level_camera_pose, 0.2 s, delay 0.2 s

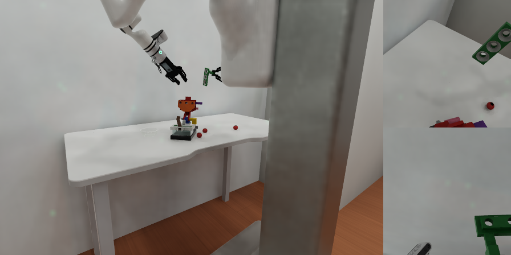R 113 -27 1037, -99 -11 10, -9 97 22, 12. L -50 10 968, 58 66 48, 79 -31 -53, 38. Camera 273, 0 24 97, 100 0 0
R528493509401489510491597522012 L487502492558566548579469447038

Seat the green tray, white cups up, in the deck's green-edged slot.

R524489504405472512471596499000 L486502492564554554571486431038
